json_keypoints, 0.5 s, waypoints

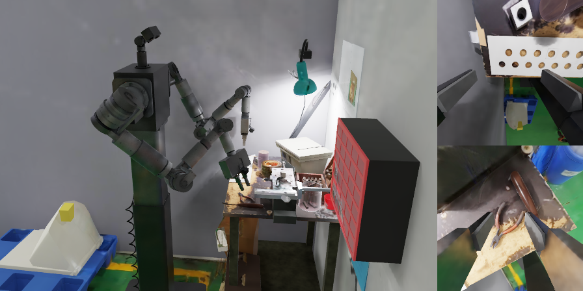R 471 -93 84, 40 -13 -91, -54 -84 -11, 39. L 449 422 120, -1 1 -100, 0 -100 -1, 80. Camera 516 -1714 871, -10 93 -34, 99 10 0
{"right": {"points": [423.4, -77.5, 192.6, 486.6, -68.7, 86.8, 455.0, -118.0, 80.3]}, "left": {"points": [450.2, 420.7, 239.8, 448.3, 371.9, 119.3, 448.8, 471.8, 120.3]}}

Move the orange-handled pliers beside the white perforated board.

{"right": {"points": [451.1, -43.9, 165.8, 482.1, -30.1, 47.1, 433.8, -61.9, 44.9]}, "left": {"points": [450.1, 420.3, 239.9, 448.3, 371.6, 119.4, 448.7, 471.5, 120.4]}}
